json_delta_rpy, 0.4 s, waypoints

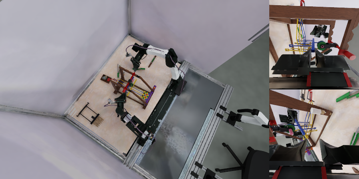R 409 -149 171, 12 85 -50, 31 -52 -80, 49. L 360 97 172, 56 -83 0, 1 0 100, 12. Camera 128 300 1298, 15 -24 -96, -84 -54 1

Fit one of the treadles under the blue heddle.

{"right": {"position": {"x": 0.4, "y": -0.6, "z": -0.1}, "rotation": {"roll": 0.3, "pitch": -0.2, "yaw": 0.1}, "grip": 0.56}, "left": {"position": {"x": 6.3, "y": 0.0, "z": -8.4}, "rotation": {"roll": 0.0, "pitch": -0.7, "yaw": -0.1}, "grip": 0.00}}
